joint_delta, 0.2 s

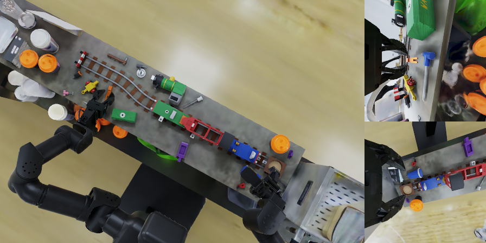R joints -133 -60 111 -127 -39 75 59, 447 -270 188, 25 -1 -97, 95 -20 25, 83. L joints -16 119 -59 -122 -68 14 -16, 412 555 31, 73 19 -66, -25 97 1, 34. Camera 389 102 1438, 6 4 -100, 52 -85 0

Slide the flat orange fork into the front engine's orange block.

R500500500500500500500501 L505490511514501487505499
